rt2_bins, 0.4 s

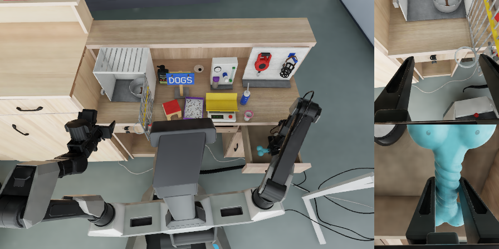R 233 -475 -57, 2 3 -100, -100 9 -1, 23. L 307 284 278, 85 -12 -51, -15 -99 -3, 70. Camera -109 -16 997, 46 -3 -89, -10 -100 -2

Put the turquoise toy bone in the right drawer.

0 125 126 119 124 129 128 255 128 137 128 125 127 135 83
